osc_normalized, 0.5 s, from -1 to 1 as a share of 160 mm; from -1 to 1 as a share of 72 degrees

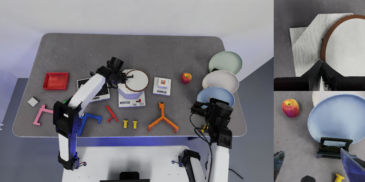R 242 -379 210, 67 -25 -70, -35 -94 0, 83. L 441 39 117, 35 -29 -89, -7 -96 28, 0. Camera -1 -6 942, 41 -4 -91, -2 -100 3

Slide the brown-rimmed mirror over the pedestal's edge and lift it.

[0.000, 0.000, 0.000, 0.000, 0.000, 0.000, -0.97, 0.000, -0.009, 0.001, 0.000, 0.000, 0.000, 1.00]
